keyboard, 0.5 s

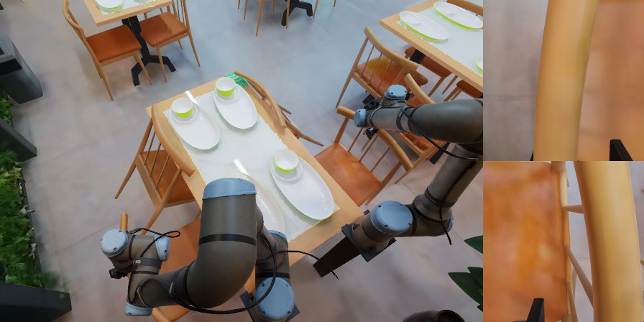R 677 1085 834, 13 99 7, 83 -15 53, 52. L -415 1086 178, -11 99 -8, 85 14 50, 52. Camera 1104, 0 85 53, 100 0 0

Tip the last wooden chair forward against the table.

R> a48 r15 s31 i2 l4 x40 L> d47 r16 w28 k2 j4 x41
